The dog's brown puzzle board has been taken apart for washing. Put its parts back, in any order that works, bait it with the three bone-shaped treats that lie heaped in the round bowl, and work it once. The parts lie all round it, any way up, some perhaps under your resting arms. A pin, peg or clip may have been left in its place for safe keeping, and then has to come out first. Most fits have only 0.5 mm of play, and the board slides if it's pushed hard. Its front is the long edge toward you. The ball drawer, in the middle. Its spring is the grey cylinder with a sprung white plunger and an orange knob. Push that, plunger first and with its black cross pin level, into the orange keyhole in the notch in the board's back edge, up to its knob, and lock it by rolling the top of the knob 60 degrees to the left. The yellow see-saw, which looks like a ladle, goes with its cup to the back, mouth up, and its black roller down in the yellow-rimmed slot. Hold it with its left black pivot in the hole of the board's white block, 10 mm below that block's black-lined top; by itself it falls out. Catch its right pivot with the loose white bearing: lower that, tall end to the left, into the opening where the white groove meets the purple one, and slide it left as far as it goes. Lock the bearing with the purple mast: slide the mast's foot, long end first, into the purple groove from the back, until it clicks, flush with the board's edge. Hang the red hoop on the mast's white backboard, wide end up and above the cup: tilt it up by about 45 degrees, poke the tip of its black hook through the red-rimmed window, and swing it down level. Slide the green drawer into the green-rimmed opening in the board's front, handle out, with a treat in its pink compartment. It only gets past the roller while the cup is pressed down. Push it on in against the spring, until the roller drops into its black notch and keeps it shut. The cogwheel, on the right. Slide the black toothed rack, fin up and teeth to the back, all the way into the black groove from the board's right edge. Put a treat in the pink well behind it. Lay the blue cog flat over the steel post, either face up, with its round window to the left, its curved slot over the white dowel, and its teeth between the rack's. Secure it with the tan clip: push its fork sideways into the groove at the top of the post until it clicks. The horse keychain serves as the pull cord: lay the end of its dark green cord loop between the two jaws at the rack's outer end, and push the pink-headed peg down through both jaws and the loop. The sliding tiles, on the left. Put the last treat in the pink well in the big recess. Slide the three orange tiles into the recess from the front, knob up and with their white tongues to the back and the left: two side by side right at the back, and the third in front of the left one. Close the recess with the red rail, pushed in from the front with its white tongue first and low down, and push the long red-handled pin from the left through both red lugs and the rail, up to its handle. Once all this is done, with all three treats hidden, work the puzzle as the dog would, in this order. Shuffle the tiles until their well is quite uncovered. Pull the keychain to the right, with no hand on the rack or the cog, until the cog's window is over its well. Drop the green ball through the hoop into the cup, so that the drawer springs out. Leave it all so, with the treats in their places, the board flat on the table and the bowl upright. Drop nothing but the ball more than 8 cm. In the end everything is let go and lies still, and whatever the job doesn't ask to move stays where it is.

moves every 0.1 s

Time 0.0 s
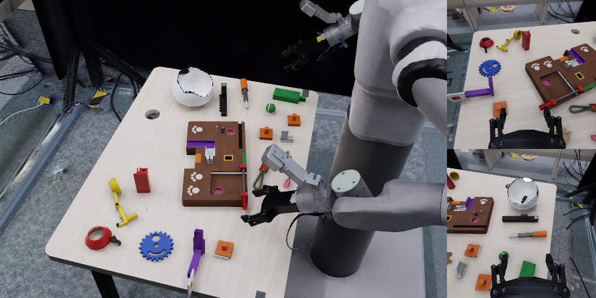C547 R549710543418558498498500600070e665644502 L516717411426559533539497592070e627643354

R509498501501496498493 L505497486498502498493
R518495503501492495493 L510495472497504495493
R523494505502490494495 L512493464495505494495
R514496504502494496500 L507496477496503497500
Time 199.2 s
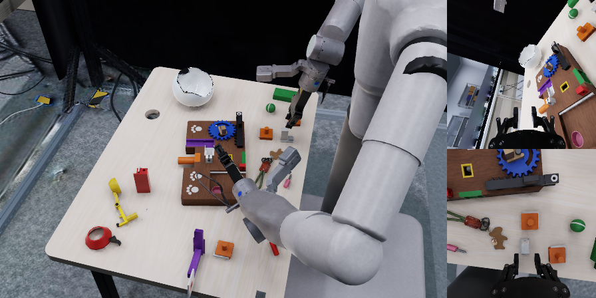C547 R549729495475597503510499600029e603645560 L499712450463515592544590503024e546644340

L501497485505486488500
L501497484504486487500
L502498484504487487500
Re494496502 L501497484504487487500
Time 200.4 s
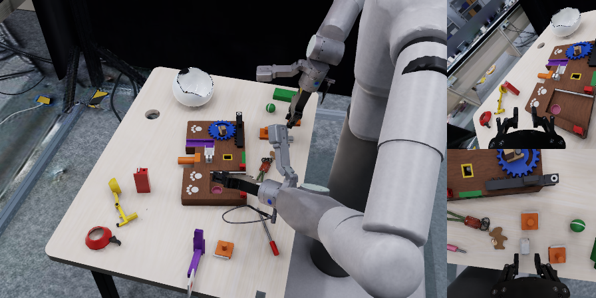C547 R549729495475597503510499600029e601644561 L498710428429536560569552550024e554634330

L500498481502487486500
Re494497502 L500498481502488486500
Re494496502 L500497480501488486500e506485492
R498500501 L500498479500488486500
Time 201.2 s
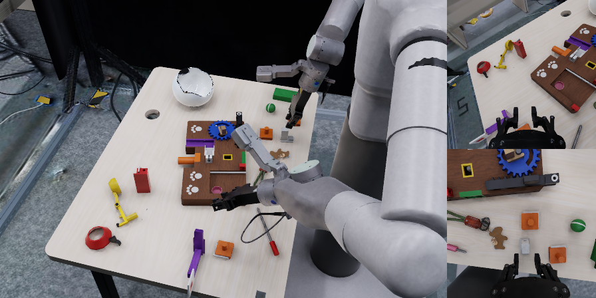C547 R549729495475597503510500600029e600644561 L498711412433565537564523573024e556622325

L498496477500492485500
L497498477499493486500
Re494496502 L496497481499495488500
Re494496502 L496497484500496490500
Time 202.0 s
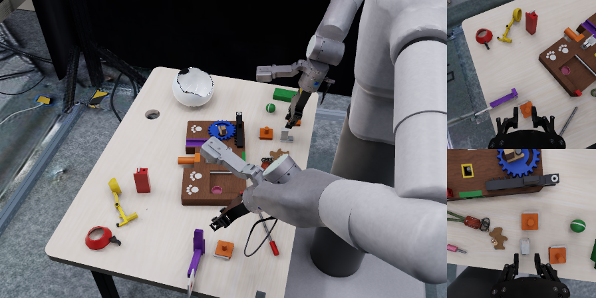C547 R549729495475597503510499600029e599643561 L498711399453583529558505581024e557609323

L498499492500498496500
L499499494500499496500
L498499494500499497500
Re494496502 L498499495500499497500
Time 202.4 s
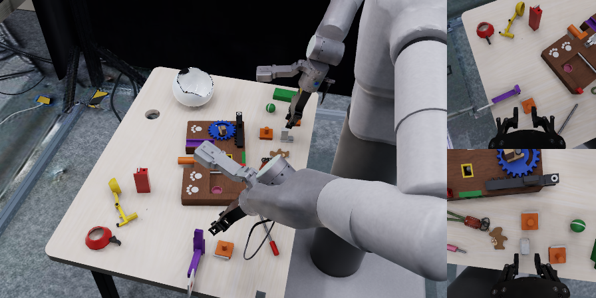C547 R550729495475597503510500599029e598643562 L498711396457586528557502582024e557607323

Re493496502 L499500495500499497500
R498499500 L498499496
L499499497
hold
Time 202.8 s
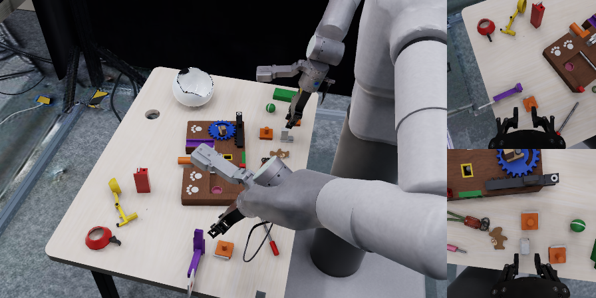C547 R549729495475597503510499599029e597642562 L497711395458586528557501582024e557606323

hold
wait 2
R498508499
R496515500499500500500
R496517500
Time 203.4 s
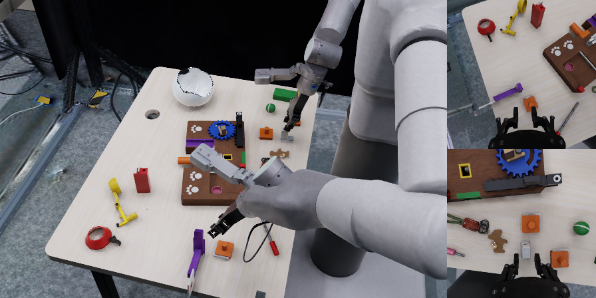C547 R548733495475597502510500599029e596643561 L497711395458586528557501582024e558606323

R498515500
R500509499
R500507499
R500507499
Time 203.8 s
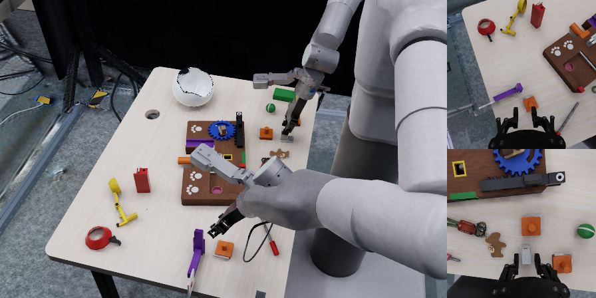C547 R547736495475597503510500599029e596644560 L497711395458586528556501583024e558606323

R500507499499500500500
R500507500
R500506501
R500504500
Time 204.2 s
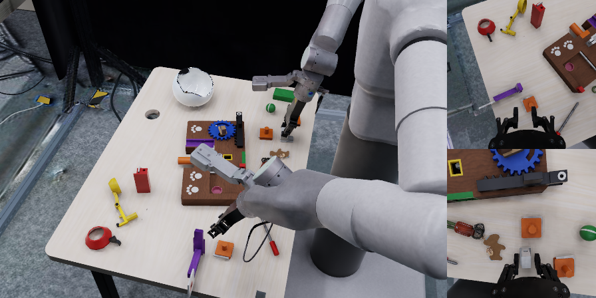C547 R547738495475597502510501599029e596644560 L497711395458586528556501583024e558606323

R500504499
R500505499
R501505499
R501503499500499500471
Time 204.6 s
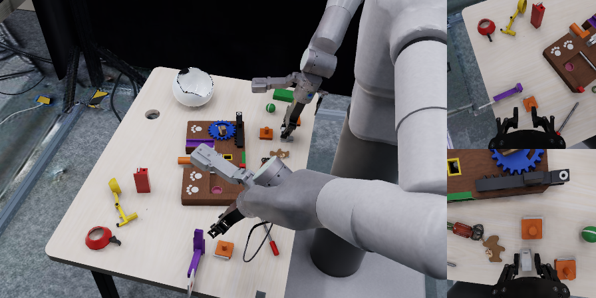C547 R547740495474597502510501599024e595645559 L497711395458586528556501583024e558606323

R501501499500499500471
R501500499500500500482
R501500499500500500486
R501500499500500500486
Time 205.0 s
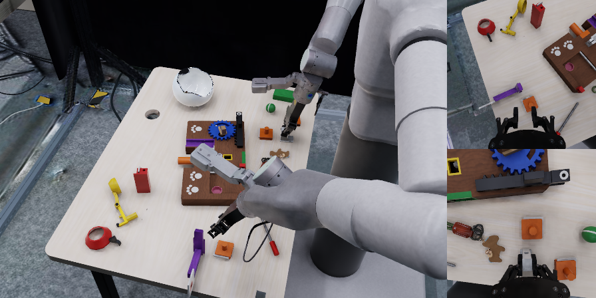C547 R547740495474597502510501599016e595645560 L497711395458586528557501583024e557607323

R501500499500500500486
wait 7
R499492500500499500490 L490505510502502499500
R498485499500498500490 L479510520505504499500
R495480501500497501490 L471512524506504501500
R495486502 L480508514503502501500
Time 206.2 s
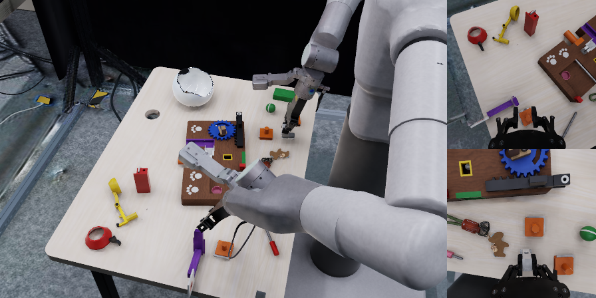C547 R547735494474597501507501600016e595643561 L491715402461585535560495580024e554616324

R491491501500495501490 L482511514503502500500
R486493499499490501490 L478516518505503500500
R482492499499488502490 L475519521506503501500
R487495503501493501490 L483512513503501501500
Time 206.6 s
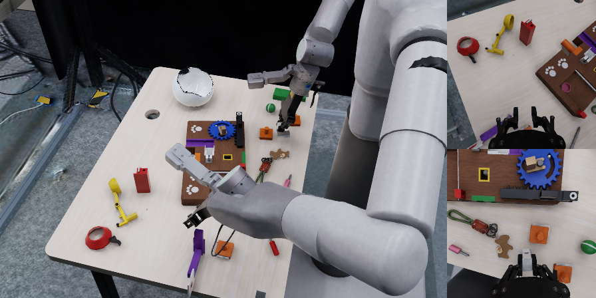C547 R542732492473596496494503600016e593641562 L483721409462583542564490577024e551626328

R488496502501493501490 L485515512503501500500
R486495499500490501490 L482521516504503500500
R481493498499488502490 L478525518504503500500
R486495500500493502490 L485516512
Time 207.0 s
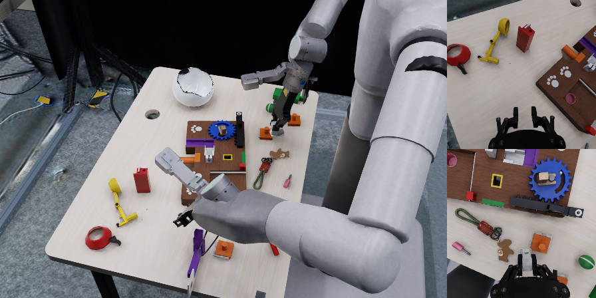C547 R538731491473596491482504598016e591639562 L478727414464581547566487574024e548635333

R484495500500490502490 L493506504
R480494496500484501490
R473492497500482502490
R471492496499482503490
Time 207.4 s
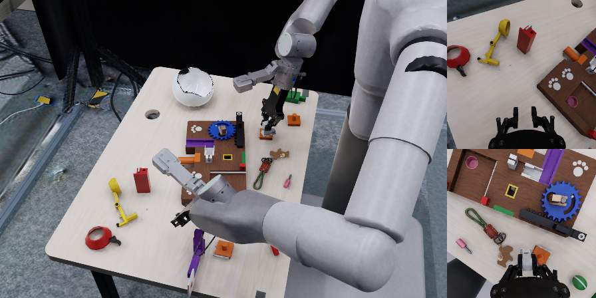C547 R531728489474595484460505591016e586636562 L476729415464580547566487574024e547636334

R472494498499482503490
R473494498500482502490e484494497
R473494498500482502490e482493496
R472493496499482503490
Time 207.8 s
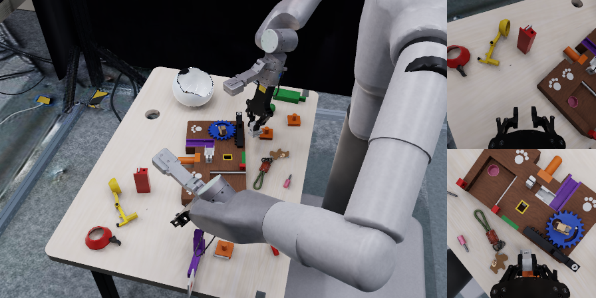C547 R522726487478594475437505577016e579633561 L476729415464580547566487574024e547636334

R472493497500482503490
R472492497500482502490
R472491497500482502490
R470491498500482503490
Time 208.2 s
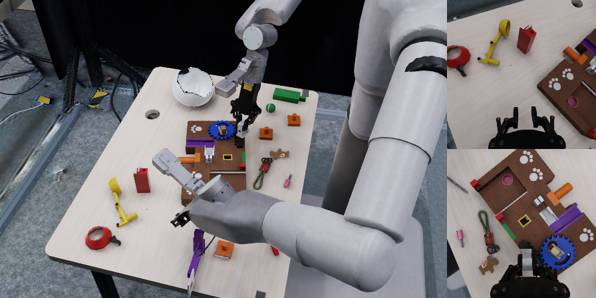C547 R513724484484593468418505557016e569627559 L476729415464580547566487574024e547636334

R471491497500482503490
R471491497500482503490
R471496497500482503490
R471501497500482503490
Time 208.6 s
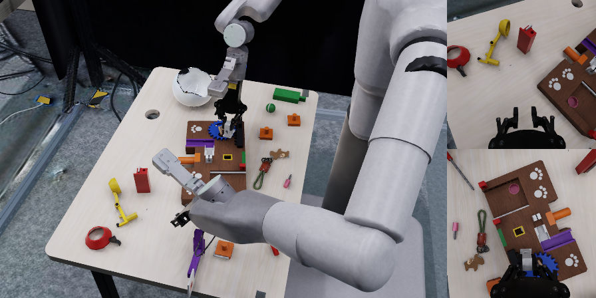C547 R503723482490592462406504533016e559622553 L476729415464580547566487574024e547636334

R474507497500483502490
R478510497500486502490e484505480
R482511498500489502490e488508483
R491507498500495501490
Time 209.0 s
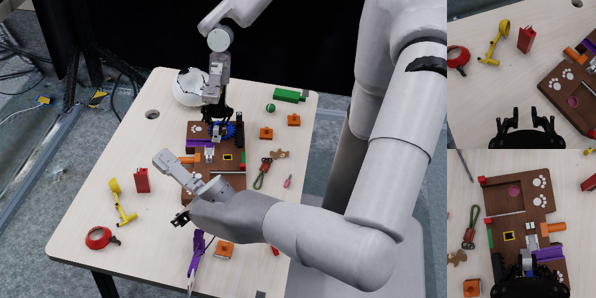C547 R495726480495592460401501515016e553623546 L476729415464580547566487574024e547636334

R493506499500496500490
R493506500500494500490
R492507500500494501490
R494506500500496501490
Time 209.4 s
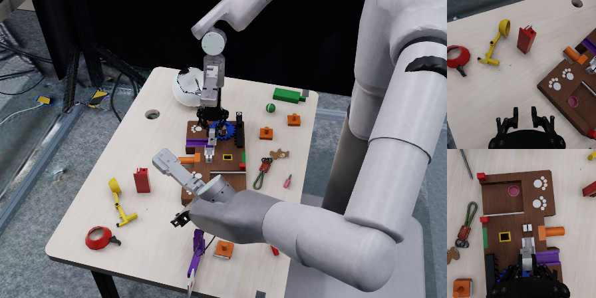C547 R493728480497591459400500508016e550624543 L476729415464580547566487574024e547636334

R496505500500497500490
R496504500500497500490
R495504500501497500490
R496504500501497500490
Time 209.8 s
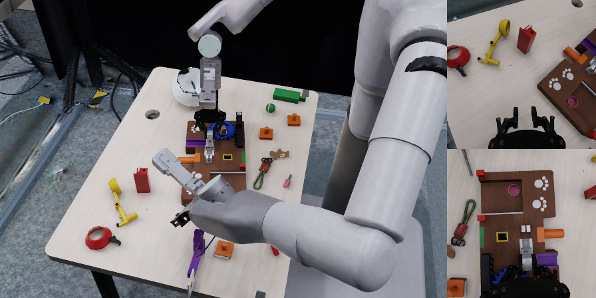C547 R491730479499591459400500503016e549625540 L476729415464580547566487574024e547636334

R496503500500497500490
R498502501
R499501502
hold
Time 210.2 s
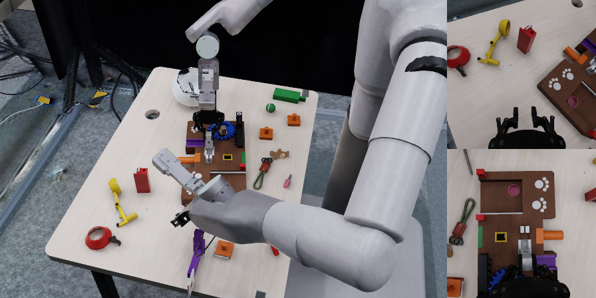C547 R490730479500591459400500501016e548625538 L476729415464580547566487574024e547636334

hold
R500502501
R500504502
R500505501501500500490
R500505501
R500503501
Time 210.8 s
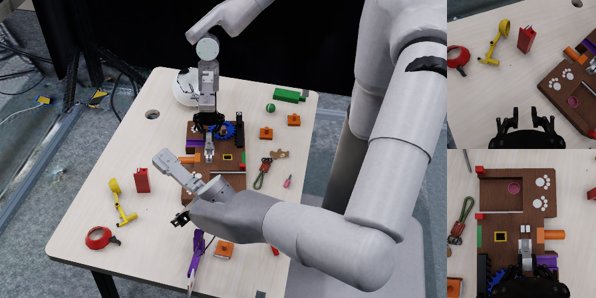C547 R491732480500592460400500501016e548626538 L476729415464580547566487574024e547636334

R501501502
hold
R501500502
R501501503
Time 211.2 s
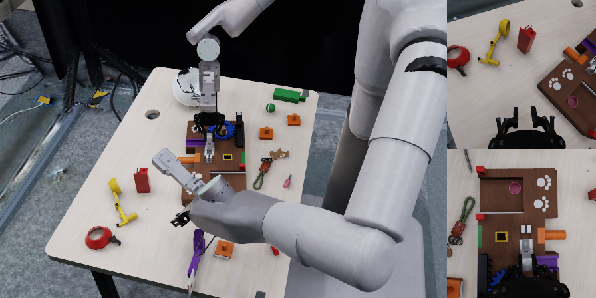C547 R491732479500592460400500501016e548626538 L476729415464580547566487574024e547636334

R501501503
R501501503502500500490
R501501502
R501501501503500499490
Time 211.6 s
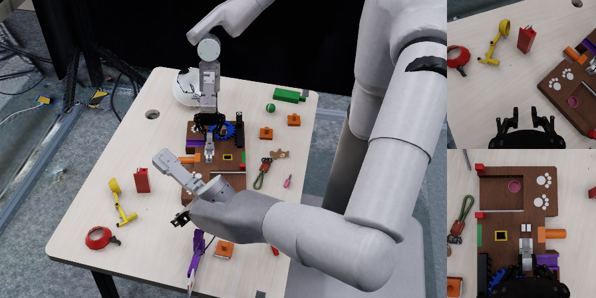C547 R491732480499592461400500501016e548626538 L476729415464580547566487574024e547636334

hold
R501501500502500500490
R501501500502500500490
R501501500503500500490
